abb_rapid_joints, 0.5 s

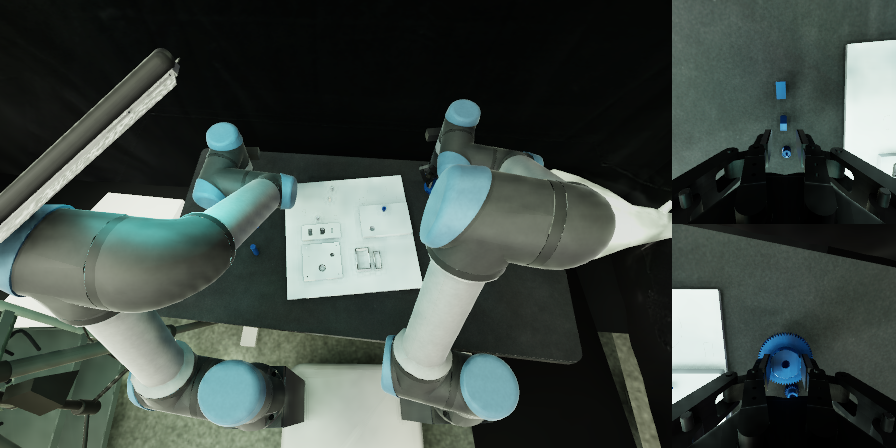R joints -195 -67 108 -131 -90 -19, 577 -268 71, 0 0 -100, 7 -100 0, 31. L joints -190 -74 117 -133 -90 -9, 522 290 76, 0 0 -100, -2 -100 0, 26. Camera -37 35 1001, 46 1 -89, -2 -100 -2
T_ROB_R: MoveAbsJ [-195.1,-67.3,107.7,-130.5,-90.2,-19.1], vmax, fine, tool0;
T_ROB_R: g_MoveTo 30.9;
T_ROB_L: MoveAbsJ [-190.3,-73.7,116.5,-132.7,-89.9,-9.3], vmax, fine, tool0;
T_ROB_L: g_MoveTo 26.4;

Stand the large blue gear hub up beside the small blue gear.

T_ROB_R: MoveAbsJ [-196.2,-67.5,108.2,-130.7,-90.2,-20.2], vmax, fine, tool0;
T_ROB_R: g_MoveTo 0.0;
T_ROB_L: MoveAbsJ [-192.9,-72.9,115.3,-132.3,-89.9,-12.3], vmax, fine, tool0;
T_ROB_L: g_MoveTo 26.6;
